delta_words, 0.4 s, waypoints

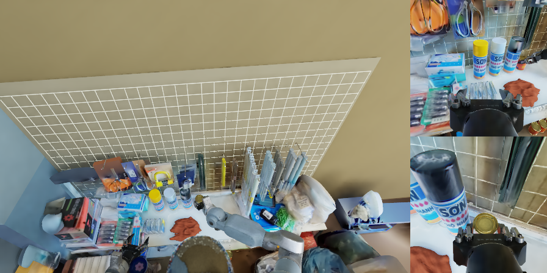R -78 1228 659, -34 64 69, 89 -3 46, 55. L -364 1113 396, 14 54 83, 98 2 -18, 80. Camera 1283, -2 71 70, 100 3 0

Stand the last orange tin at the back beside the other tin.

R left 1 away 1 tipaway 1 open 16 L right 0 tipaway 0 open 1
